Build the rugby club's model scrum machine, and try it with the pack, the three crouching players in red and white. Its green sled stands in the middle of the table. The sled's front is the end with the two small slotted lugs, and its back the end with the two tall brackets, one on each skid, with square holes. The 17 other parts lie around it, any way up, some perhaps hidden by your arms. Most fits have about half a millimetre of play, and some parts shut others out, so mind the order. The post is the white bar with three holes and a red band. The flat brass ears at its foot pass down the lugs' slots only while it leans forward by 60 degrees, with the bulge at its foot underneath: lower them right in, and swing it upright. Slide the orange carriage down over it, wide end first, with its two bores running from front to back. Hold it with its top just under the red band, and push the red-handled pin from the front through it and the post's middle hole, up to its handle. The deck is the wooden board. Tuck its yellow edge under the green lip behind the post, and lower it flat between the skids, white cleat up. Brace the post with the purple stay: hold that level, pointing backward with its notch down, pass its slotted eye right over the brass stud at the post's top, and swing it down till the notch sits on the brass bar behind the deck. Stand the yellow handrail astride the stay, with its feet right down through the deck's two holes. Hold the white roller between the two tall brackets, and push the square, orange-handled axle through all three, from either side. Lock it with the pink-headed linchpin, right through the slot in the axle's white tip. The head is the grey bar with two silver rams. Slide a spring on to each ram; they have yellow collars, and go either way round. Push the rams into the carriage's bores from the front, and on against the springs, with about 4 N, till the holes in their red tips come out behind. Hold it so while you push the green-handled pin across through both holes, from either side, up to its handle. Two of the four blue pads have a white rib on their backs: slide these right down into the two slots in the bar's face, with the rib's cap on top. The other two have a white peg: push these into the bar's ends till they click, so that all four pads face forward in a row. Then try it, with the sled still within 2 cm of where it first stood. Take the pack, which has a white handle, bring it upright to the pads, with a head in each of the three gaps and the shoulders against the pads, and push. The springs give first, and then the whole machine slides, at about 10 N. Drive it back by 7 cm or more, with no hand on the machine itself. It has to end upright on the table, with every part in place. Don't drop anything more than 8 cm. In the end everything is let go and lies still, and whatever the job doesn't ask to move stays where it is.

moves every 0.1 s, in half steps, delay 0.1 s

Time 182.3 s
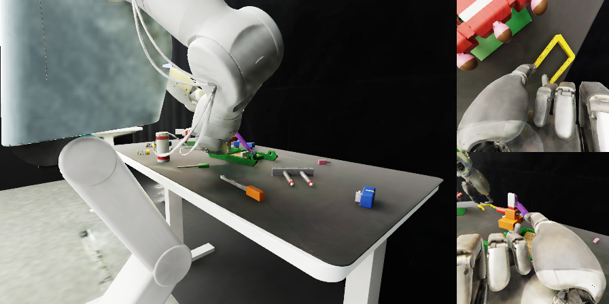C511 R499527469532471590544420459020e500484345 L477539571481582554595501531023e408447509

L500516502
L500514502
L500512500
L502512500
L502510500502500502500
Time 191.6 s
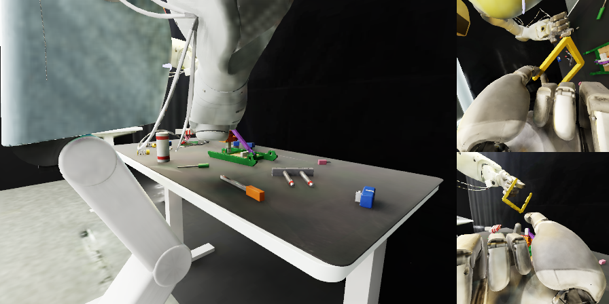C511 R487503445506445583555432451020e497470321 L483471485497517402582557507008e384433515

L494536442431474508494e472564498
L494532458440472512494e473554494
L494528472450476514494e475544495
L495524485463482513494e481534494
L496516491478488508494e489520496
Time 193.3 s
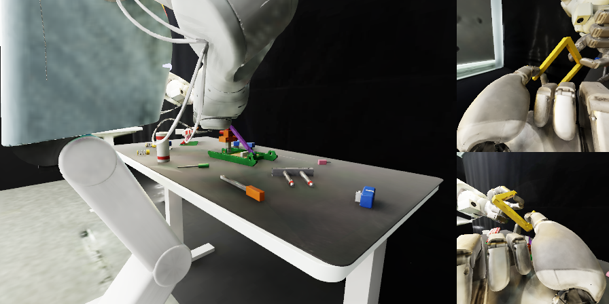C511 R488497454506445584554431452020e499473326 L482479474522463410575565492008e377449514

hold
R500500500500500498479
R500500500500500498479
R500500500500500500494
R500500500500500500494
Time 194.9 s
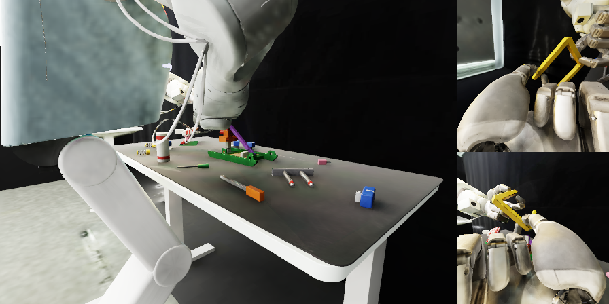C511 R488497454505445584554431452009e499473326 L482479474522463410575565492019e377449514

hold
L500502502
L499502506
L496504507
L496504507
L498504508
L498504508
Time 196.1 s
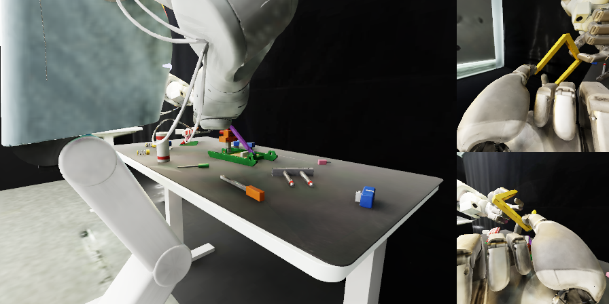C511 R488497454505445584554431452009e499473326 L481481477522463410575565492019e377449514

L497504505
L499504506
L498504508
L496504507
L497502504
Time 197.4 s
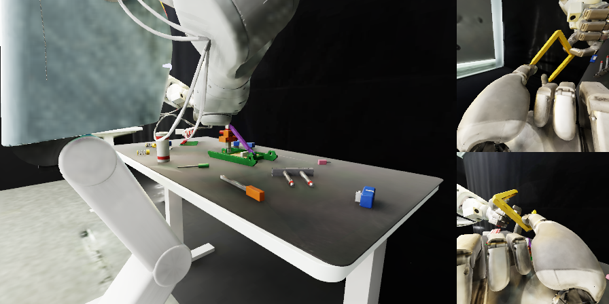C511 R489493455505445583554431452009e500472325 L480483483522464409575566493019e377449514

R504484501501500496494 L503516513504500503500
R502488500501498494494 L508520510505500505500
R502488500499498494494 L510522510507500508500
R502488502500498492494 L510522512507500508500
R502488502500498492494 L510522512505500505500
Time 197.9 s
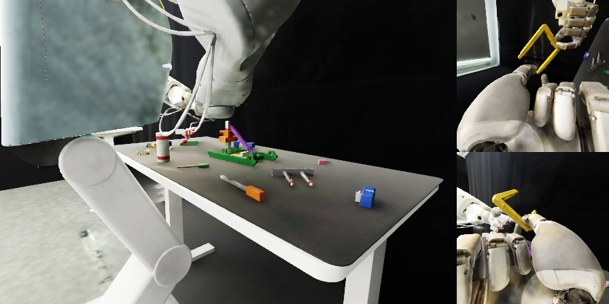C511 R489489455502445583551429452009e501470325 L482489486524470408572569496019e380450514

R500488500499498494494 L510524510505500505500
R500490500501496494494 L508522510507500506500
R500494500502496492494 L508522510507502506500
R502496500500498490494 L511524508507502506500
R502496500500496490494 L513524507507500506500
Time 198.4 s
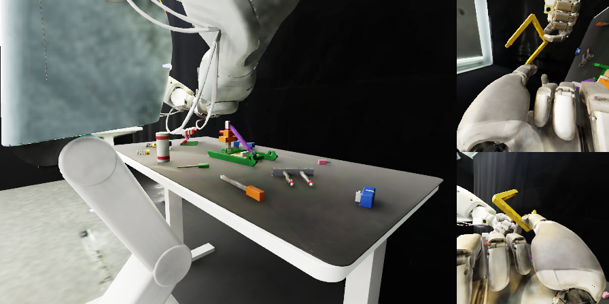C511 R489487455496444583548426453009e501469325 L484494489525475406569573499019e383451513

R500496500500496490494 L512524509507500506500
R500496500500496490494 L512524509507500508500
R500496502500496490494 L511524508505500507500
R502498502500498490494 L511520508505500505500
R502498500500498490494 L511522506507502506500
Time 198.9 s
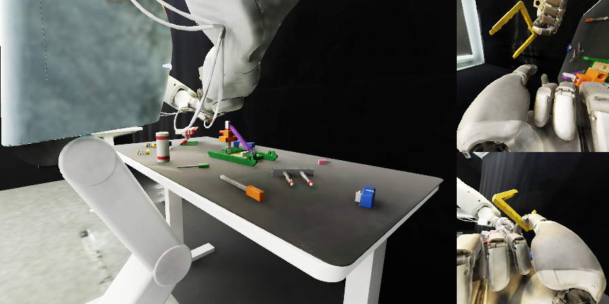C511 R490485456488445582542422454009e502468325 L487501492527483405564577504019e388452513

R500498500500496490494 L511524506507500506500
R500498500502496490494 L513522507507500506500
R502498500502496490494 L512524509507500508500
R500498500500496490494 L511524506507502508500
R500496500500496490494 L511524508505500505500
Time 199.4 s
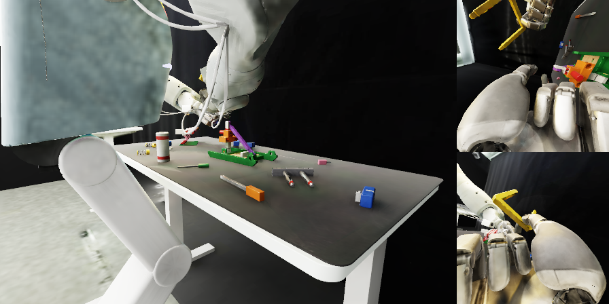C511 R490485456481445581537419454009e503467325 L490506494527490404560580509019e392453512

R500498502500496490494 L511522506505500505500
R502498502500498490494 L511522506507502506500
R502498500500498490494 L513522507507502506500
R500498500502496490494 L513524507507500508500
R500498500502496490494 L511526506507500508500
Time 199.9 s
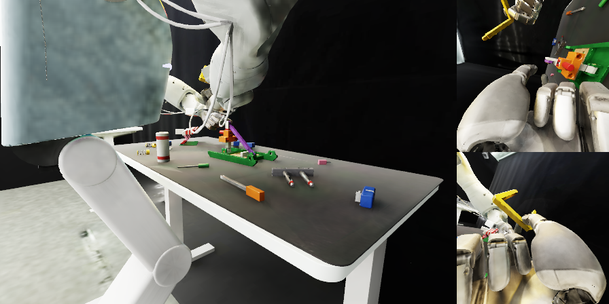C511 R490484456472447580529416454009e504466326 L493513497527498404555582514019e398455510

R500498502500496490494 L511524508505500505500
R502496502500496490494 L511524506505500505500
R502498500500498490494 L511522504507500506500
R502496500501496486494 L511522506507502506500
R504496503502494482494 L512524509507502506500
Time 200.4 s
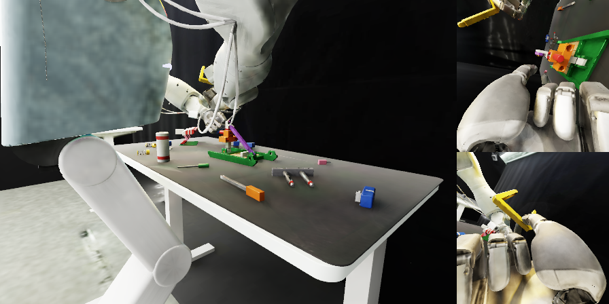C511 R490483456464450579522414455009e505465326 L496519499527505404551584519019e403457508

R504494503504494480494 L513524505507500508500
R502496502503496486494 L509518504505500505500
R504494503502494480494 L504508501
R505492503505490468494
R507492506507488465494
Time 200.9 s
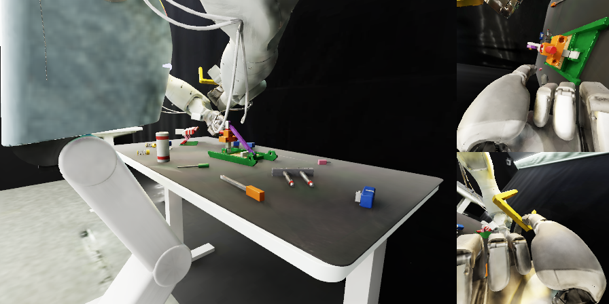C511 R491481457451455575509412453009e506464327 L498523500527510404548585522019e407459506

R505492507507490467494
R507494508507490467494
R507494506507490467494
R507494506507490467494
R509496508507490467494
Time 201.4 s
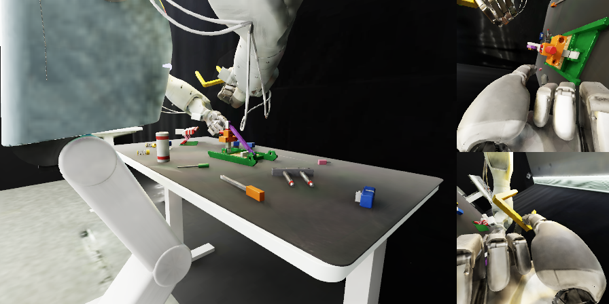C511 R494480459430471566484417446009e508463331 L498523500526510404548585522019e407459506

R509496508509490467494
R507498508509490467494
R509498508509490467494
R509496508509488467494
R509498508511488468494
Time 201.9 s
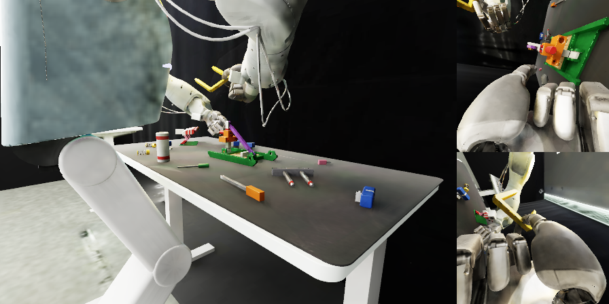C511 R496479461418491556465430438009e510462335 L498523500526510404548585522019e407459506

R507500508510490471494
R503498505506494483494
R503498505506494483494
R505500505509492477494
R505500505508492481494 Le508492500
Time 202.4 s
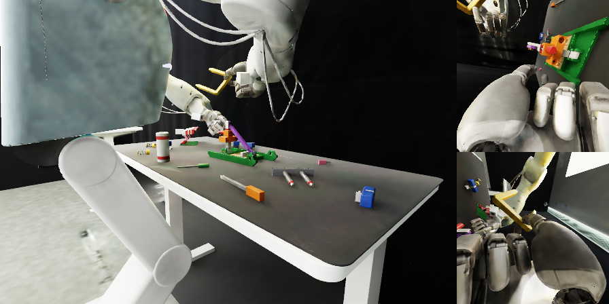C511 R498479462413505550456444430009e512462338 L498523500526510404548585522019e407458506

R505502505506494481494 Le508492500
R505502505506492479494 L502496500
R505500505506492479494 L500500502
R505500505508492479494
R505502503508492479494
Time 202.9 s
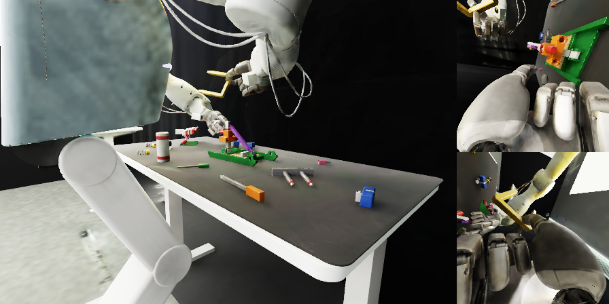C511 R499479463412519544452458423009e513461341 L498523500526510404548585522019e408458506

R503502505508492479494
R505502505508492479494
R505504505506490479494
R503502505506490481494
R502500502504496491494
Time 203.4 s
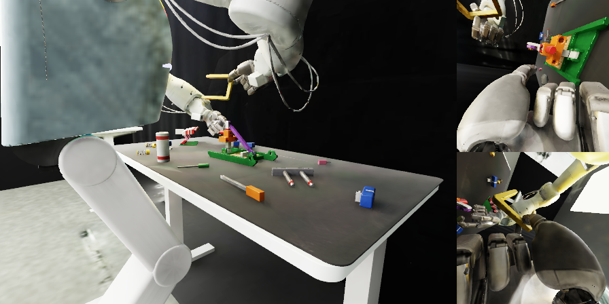C511 R500480464414534539452473417009e514461344 L498523500526510404548585522019e408458506

hold
hold
hold
R504504503505494485494
R505508503510488471494 L500500498498500502500
R505506505512486470494
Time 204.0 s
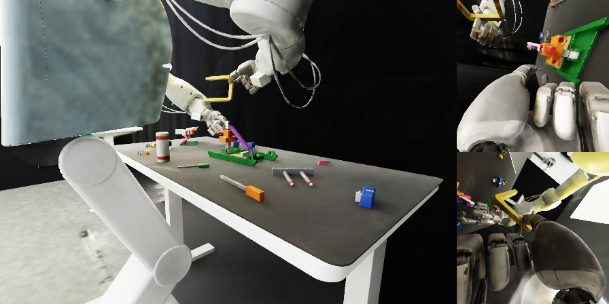C511 R501481465417542536453482413009e515460346 L498522500526509404548585521019e408458506

R505506505512486470494
R505506505512486470494
R505506505510484469494
R503506505510484469494
R503506505512484470494
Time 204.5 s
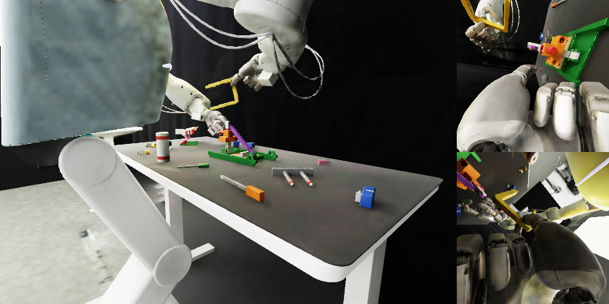C511 R502483466426560531463502407009e516458349 L498523500526509404547586521019e408458505

R503508505510484469494
R503508505510484471494
R504508503510484471494
R504508503510482469494
R503508505510482469494
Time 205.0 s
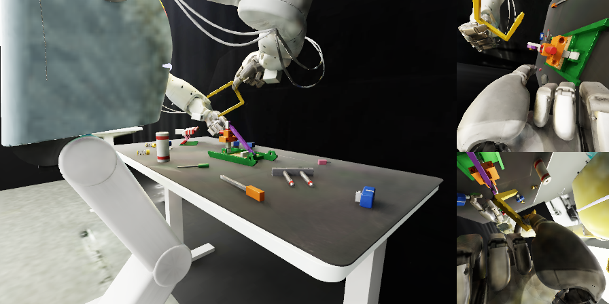C511 R503485467441576527481520404009e517456352 L498523500526509404547586521019e408458505

R501508504510482471494
R502508502508482471494
R502508502508482471494
R502508502508480471494
R500508502508480471494e508470512
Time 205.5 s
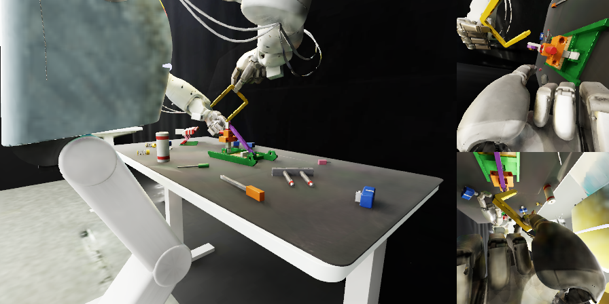C511 R504488467461589525508530405009e519451356 L498523500526509404547586521019e408458505

R502508502506482471494e508458510
R502506502506482471494
R500508502506480471494
R502508502504478470494e507444516
R502506502504480470494
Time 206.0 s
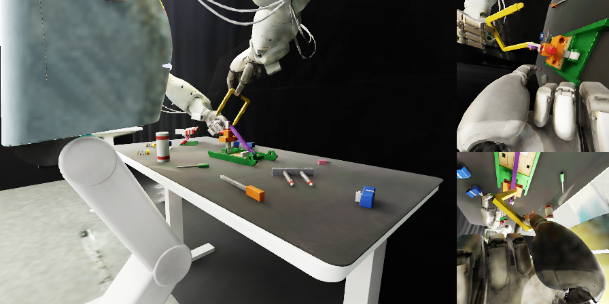C511 R504490468480595525531530410009e520443359 L498523500526509404547586521019e408458505

R502506502504480470494
R500510500504480470494
R500508502504480470494
R500508502502480472494
R500508502500480471494e496450522
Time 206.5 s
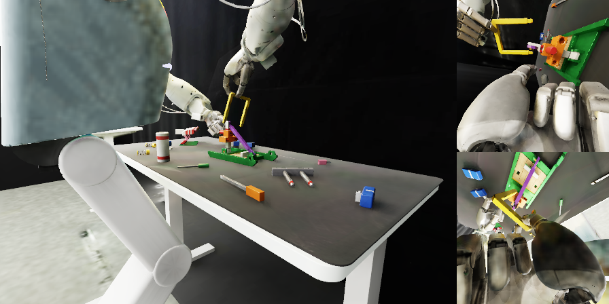C511 R504493468503596526554521419009e521434362 L498523500526509404547586521019e408458505

R500508502500480469494e495446523
R502506502500478469494
R502516502500486482494
R500524502501496494494
R502528502501498496494e494474519
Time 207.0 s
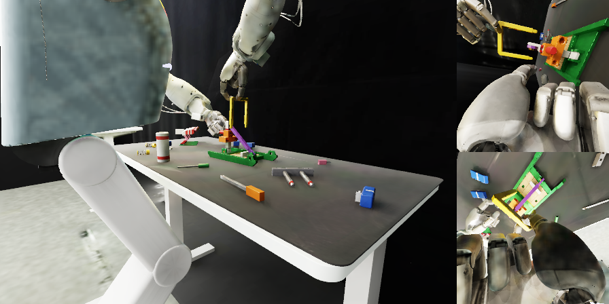C511 R505497468520594528570507428009e520425368 L498523500526509404547586521019e408458505

R502528502e491464525
R501524504501498496494
R500518502
R500520500
R502526500e491476525
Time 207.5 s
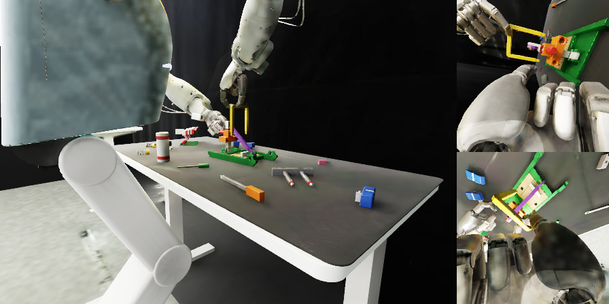C511 R505503469522593528571505429009e519422371 L498523500526509404547586521019e408458505

R502526502e488470530
R502522502
R500522500
R500520502e491486523 Le508492500
R500518502e488478528 Le508492500
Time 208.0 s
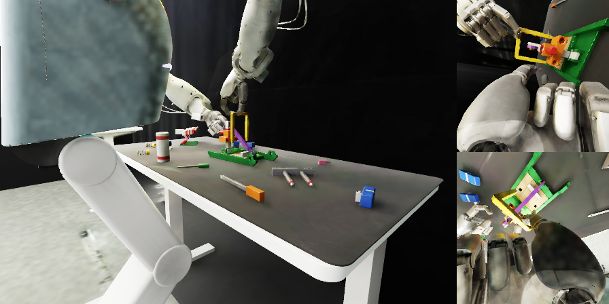C511 R505510469521593528571505429009e517420376 L498523500526509404547586520019e408457505

R502514502
R502514502
R500514502
R500510500e490486518
R500508500e490482520
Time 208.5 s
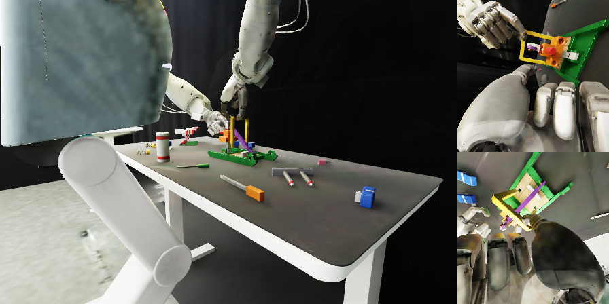C511 R505514469521593528571505429009e516418380 L498523500526509404547586521019e409457505

R500506502
R500510500
R500508502
R500508502e493492515
R500508500e493490515
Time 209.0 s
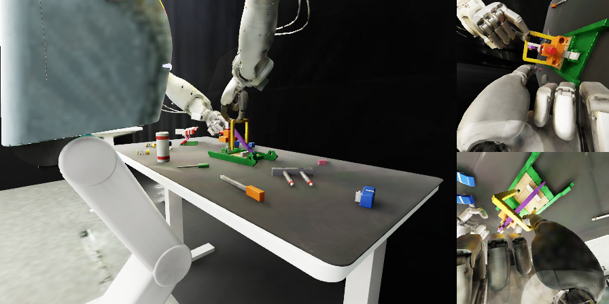C511 R505516469522593528571505429009e515417383 L498523500526509404547586521019e409457505

R500506502
R500506502
R498508500
R500508500
R500508502e493494513
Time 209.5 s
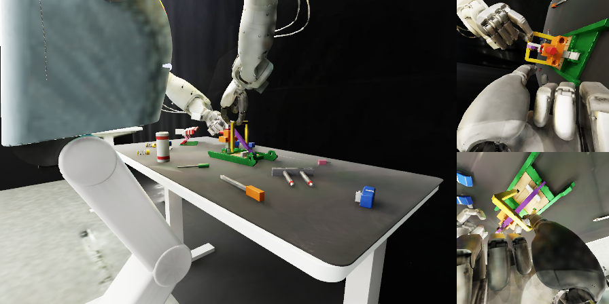C511 R505518469522593528571505429009e513417385 L498523500526509404547586521019e409457505

R500508502e490492516
R500506502
hold
hold
hold
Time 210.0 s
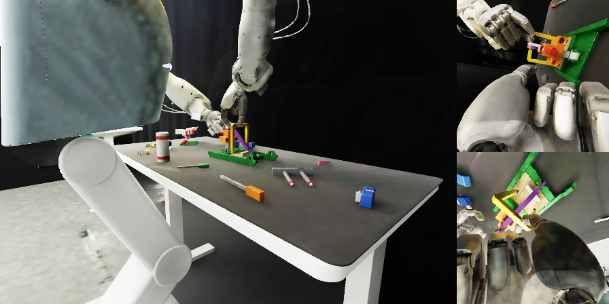C511 R505519469522593529571505429009e513416387 L498523500526509404547586521019e409457505

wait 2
R500504500
R500506500
R500508500500498498494
R500506500
hold
Re494494507
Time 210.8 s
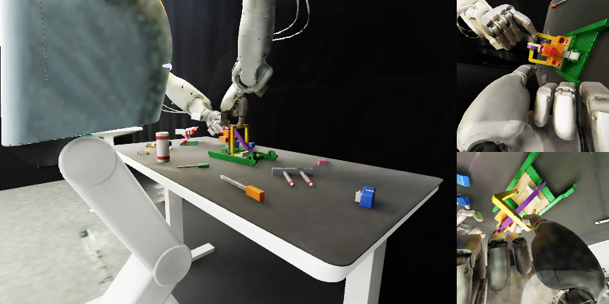C511 R505521469522593529571505430009e513417388 L498523500526509404547586521019e409457505

Re494494507
hold
hold
R500504498
R500508498
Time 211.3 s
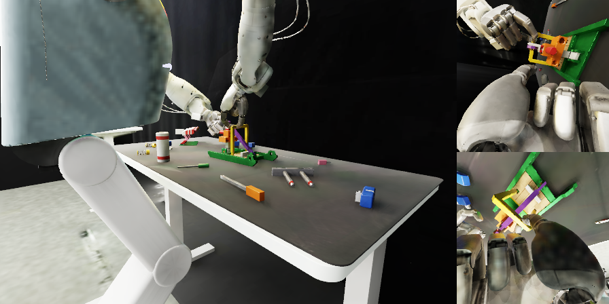C511 R505521469522593529571505430009e512416389 L498523500526509404547586521019e409457505

R500508500
R500504500
R500504500
R500508500e491494514
R498508500e490494518
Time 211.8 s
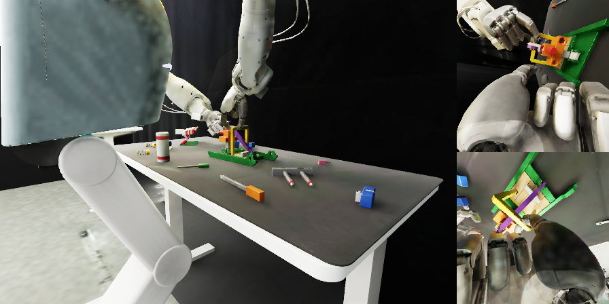C511 R505523469522593529571505430009e512417389 L498523500526509404547586521019e409457505

hold
R500504500
R500506500
R500508500
R500506500
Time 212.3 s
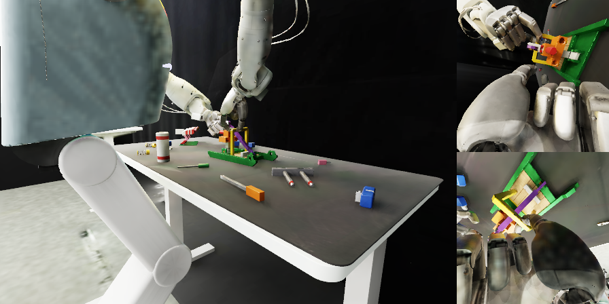C511 R505524469522593529571505430009e511417391 L498523500526509404547586521019e409457505

hold
R500500500
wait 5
R500500500500500500515
R500500500500500500515
R500500500500500500511
hold
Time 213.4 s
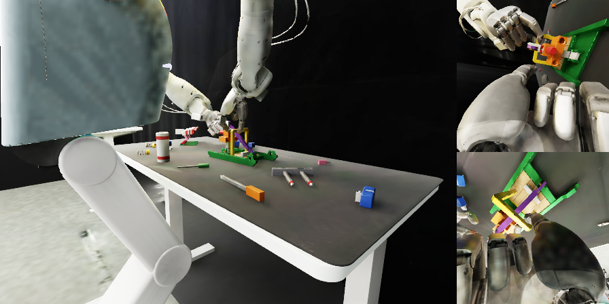C511 R505524469522593529571505430019e511417391 L498523500526509404547586521019e409457505

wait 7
R500498500
R498494500
R498492498
R498492498
R498494498
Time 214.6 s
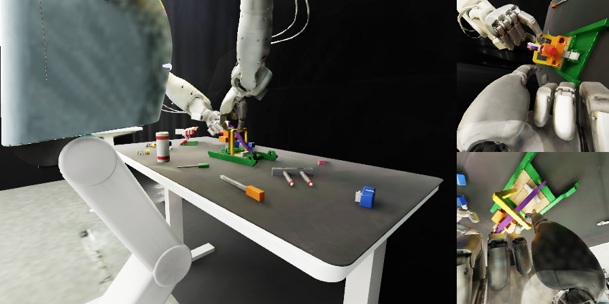C511 R505523469522593529571505430020e511416391 L498523500526509404547586521019e409457505

R500494498
R500494498e492486507
R498494498e490484508
R498492498
R498492498
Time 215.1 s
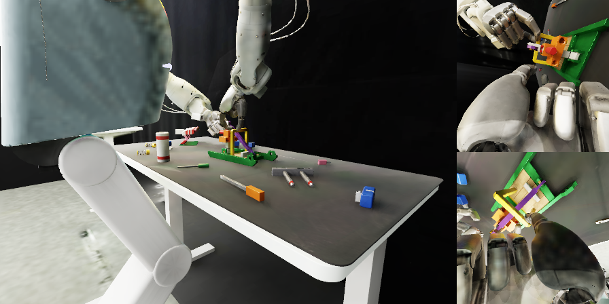C511 R504521468522593529571505430020e510414392 L498523500526509404547586521019e409457505

R498492498
R500494498
R500494498
R499492496
R499492496
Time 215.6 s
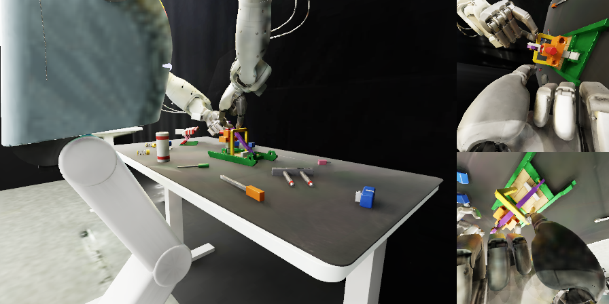C511 R504520468522593529571505430020e510412391 L498523500526509404547586521019e409457505

R500492498
R500496498
hold
Re494494507
Re494494507
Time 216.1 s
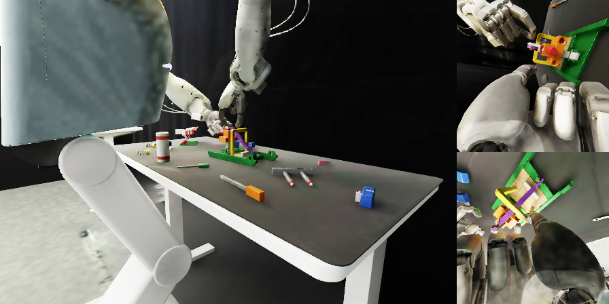C511 R504519467522593529571505430020e509411390 L498523500526509404547586521019e409457505

hold
hold
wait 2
R497480493500500500507
R495458487500500500507
R498470481501506504500
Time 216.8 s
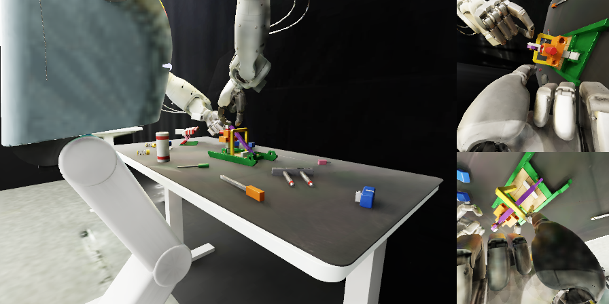C511 R503514466522593529571505430025e509408389 L498523500526509404547586521019e409457505

R501492476501510506500
R504498472501512506500
R504496472503512507500
R503496474502510509500
R503498474500512508500
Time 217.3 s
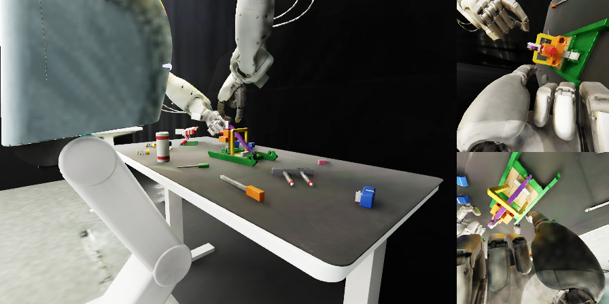C511 R503513459518594528564510424026e510405381 L498523500526509404547586521019e409457505

R504502472500514508500
R506504473502514509500
R506504473502514511500
R503502484501510506500
R501502484501510506500
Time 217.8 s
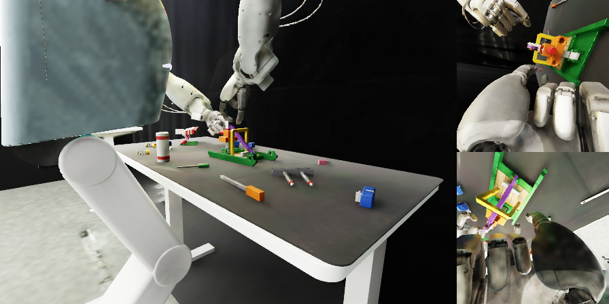C511 R504514452514595527554515417026e513406374 L498523500526509404547586521019e409457505

R503502476502514509500
R506504473502516511500
R505504475502514511500
R503502484501508506500
R504502482501510506500
